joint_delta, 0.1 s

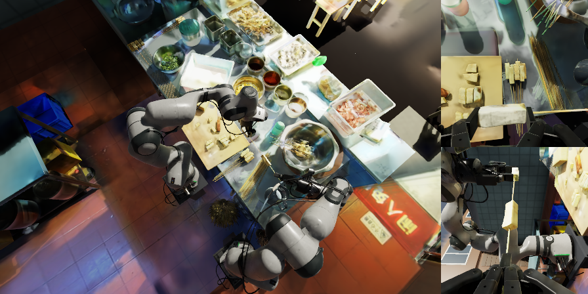R joints 28 21 -31 -121 71 62 -57, 392 -47 344, -50 86 0, -1 0 -100, 2. L joints -47 -30 39 -137 11 113 -12, 417 250 342, -2 -15 -99, -8 -99 15, 65. Camera 35 -19 1440, 18 24 -95, 80 -59 0

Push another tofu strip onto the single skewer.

R500500500500500500500498 L500498502498498503502501
